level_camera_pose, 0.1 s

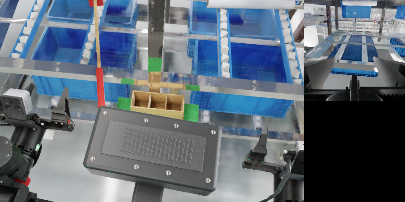R 274 582 193, 20 7 98, -98 4 20, 86. L -228 594 296, 18 9 98, -98 11 17, 78. Camera 767, 0 91 42, 100 0 0
R568646298520507598402504520086 L443649324518509598402511517078

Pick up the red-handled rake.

L445653327522516596405527517068
